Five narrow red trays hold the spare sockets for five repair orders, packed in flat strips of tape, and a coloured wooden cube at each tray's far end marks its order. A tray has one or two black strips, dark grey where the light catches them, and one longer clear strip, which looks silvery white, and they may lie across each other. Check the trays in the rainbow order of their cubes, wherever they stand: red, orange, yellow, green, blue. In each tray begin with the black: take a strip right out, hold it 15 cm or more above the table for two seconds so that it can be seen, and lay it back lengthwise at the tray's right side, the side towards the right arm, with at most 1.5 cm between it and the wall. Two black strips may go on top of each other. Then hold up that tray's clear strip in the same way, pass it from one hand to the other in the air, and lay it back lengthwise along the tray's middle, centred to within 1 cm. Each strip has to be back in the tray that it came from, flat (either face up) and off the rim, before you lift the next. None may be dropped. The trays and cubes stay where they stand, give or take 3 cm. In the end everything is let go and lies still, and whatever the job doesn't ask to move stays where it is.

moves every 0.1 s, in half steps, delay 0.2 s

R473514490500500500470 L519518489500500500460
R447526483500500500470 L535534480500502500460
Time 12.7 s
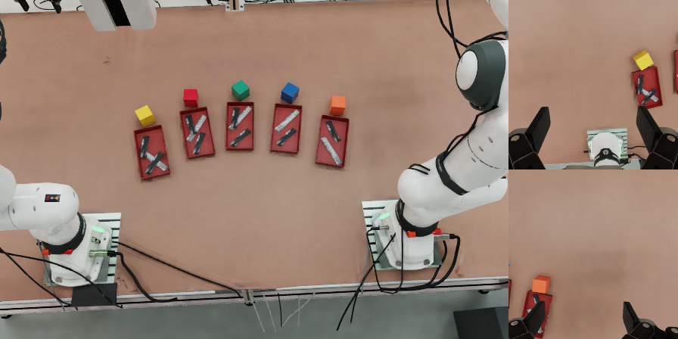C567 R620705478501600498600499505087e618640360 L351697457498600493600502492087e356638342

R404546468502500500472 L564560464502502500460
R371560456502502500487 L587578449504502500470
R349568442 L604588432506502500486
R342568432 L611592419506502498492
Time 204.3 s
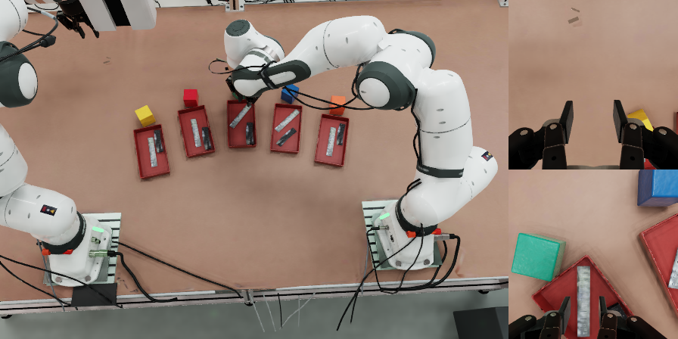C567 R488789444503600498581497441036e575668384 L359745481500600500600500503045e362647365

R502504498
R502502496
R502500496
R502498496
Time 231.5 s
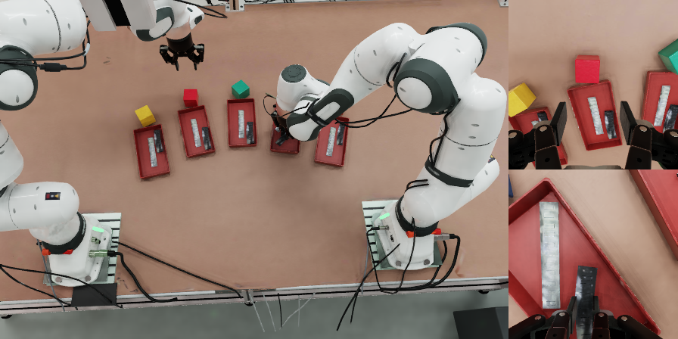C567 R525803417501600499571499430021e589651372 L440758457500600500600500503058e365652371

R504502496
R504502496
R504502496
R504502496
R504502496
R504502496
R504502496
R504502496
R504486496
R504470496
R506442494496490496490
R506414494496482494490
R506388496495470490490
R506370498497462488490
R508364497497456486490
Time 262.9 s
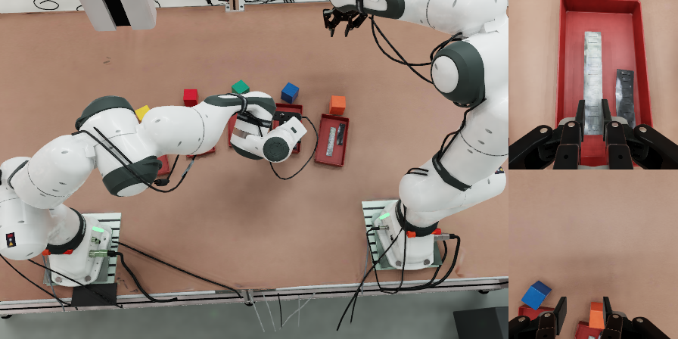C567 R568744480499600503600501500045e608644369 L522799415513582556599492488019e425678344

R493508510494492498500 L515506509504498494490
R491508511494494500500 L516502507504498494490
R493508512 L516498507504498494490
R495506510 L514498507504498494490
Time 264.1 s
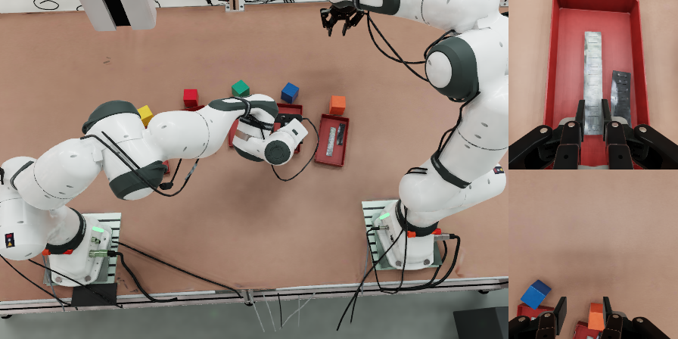C567 R566745482500600500600500504045e607646374 L525802416514581557599490489019e427682343

R502496494
R502496494
R502496494
R502498494
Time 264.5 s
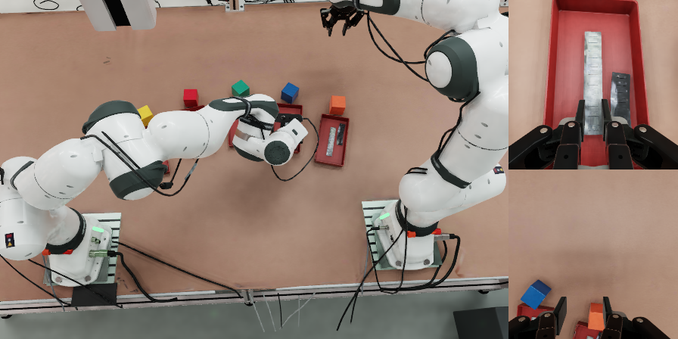C567 R566745482500600500600500504045e607646373 L525801417515580558599490489019e427682343

R502500494
R502502494
R502504496
R502502498
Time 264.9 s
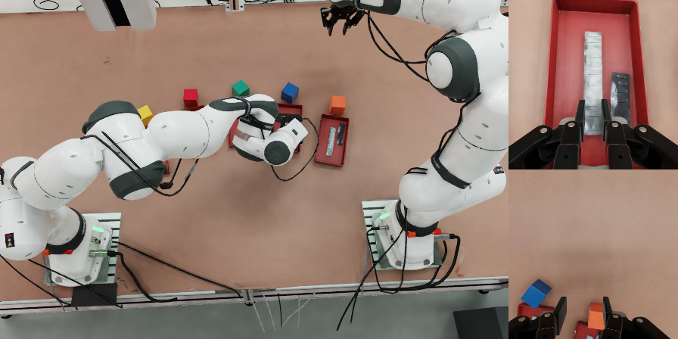C567 R567745482500600500600500504045e607646373 L525801417515580558599490489019e427682343

hold
hold
hold
hold
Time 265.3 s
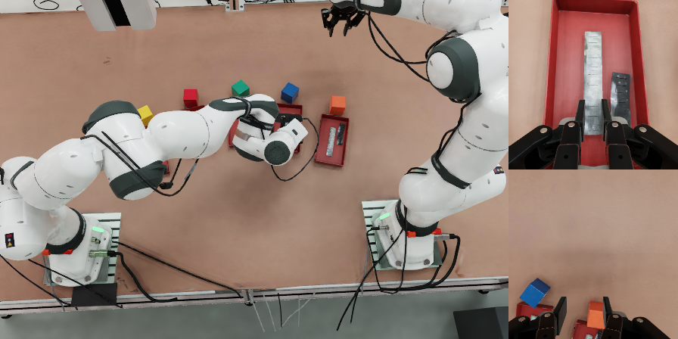C567 R567745481500600500600500504045e607646373 L525801417515580558599490489019e427682343

L498498500498500500514
L498496500498500500507
L498498500498500500507
hold
L498480498
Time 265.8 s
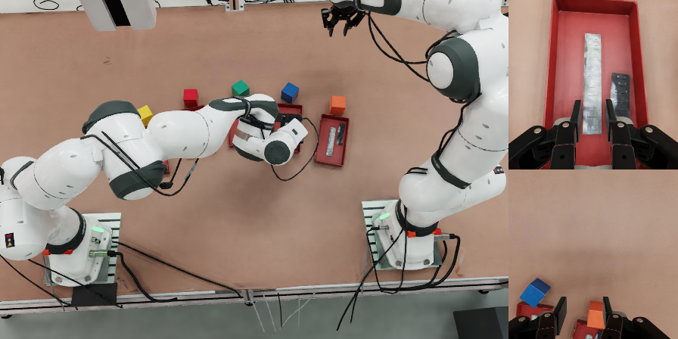C567 R567745481500600500600500504045e607646373 L525801417515580558599490489027e427682343

L498462496
L494424496496500504500
L486392497492498505500
L450384505485496509500
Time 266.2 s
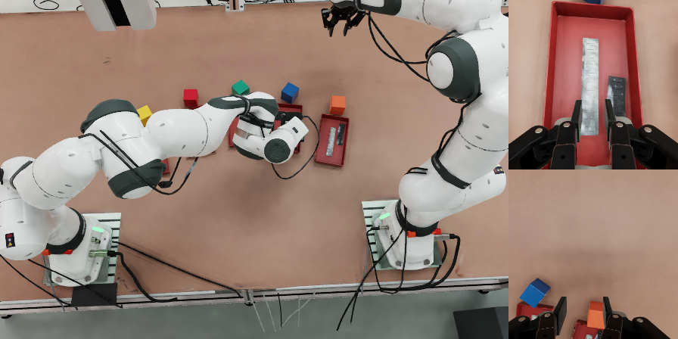C567 R567745482500600500600500504045e607646373 L526798417516580558599488489026e425680344

L413388509481494509500
L377412514477494511540
L355434515477494511540
L345448514475494510540
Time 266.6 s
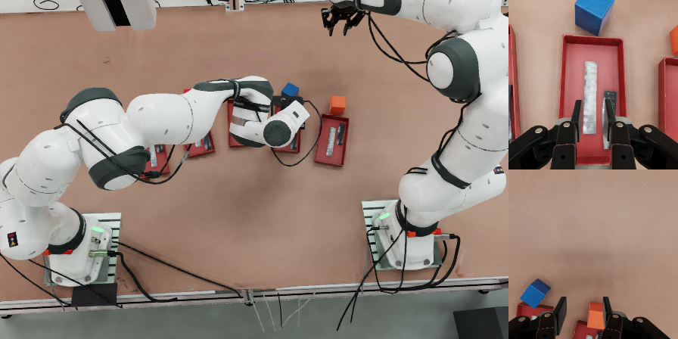C567 R567745482500600500600500504045e607646373 L522781420515582555599489490027e418670345

L347454510475496510540
L353452509475496508532
L357450509476496506518
L359446509476496504505
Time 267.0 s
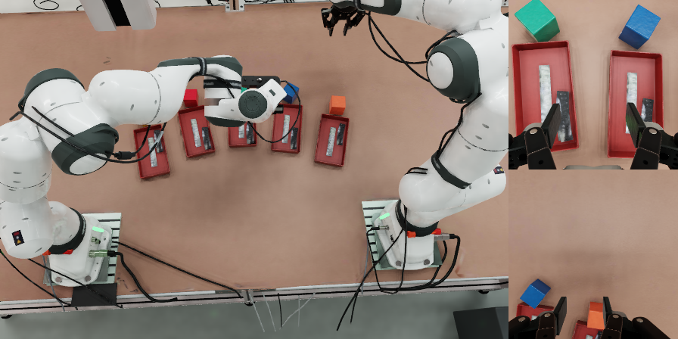C567 R567745482500600500600500504045e607646373 L502772426509587548600492494076e405657347

L359444509478496505500
L359444511478496507500
L361444509478496507500
L363442509476496506500
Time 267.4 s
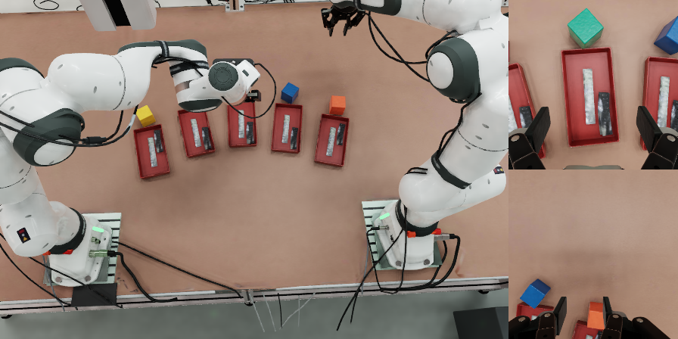C567 R567745482500600500600500504045e607646373 L481764430507591540600494497087e391647346

L367442510476496504500
L369442512476496504500
L369440514478496505500
L373442514478496503500
